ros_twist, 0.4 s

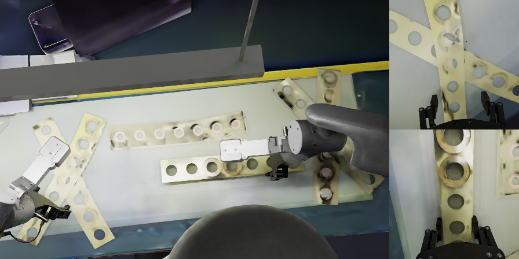R 267 -127 25, -1 18 -98, 100 2 0, 46. L 221 348 51, 17 -12 -98, -58 -82 0, 70. Camera 113 51 1118, 21 -2 -98, -9 -100 0

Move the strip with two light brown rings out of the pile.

right_twist: {linear: {x: 0.000, y: -0.001, z: -0.014}, angular: {x: 0.00, y: 0.00, z: 0.00}}
right_gripper: {position: 0.039}
left_twist: {linear: {x: -0.017, y: 0.026, z: 0.000}, angular: {x: 0.01, y: -0.02, z: 0.10}}
left_gripper: {position: 0.071}
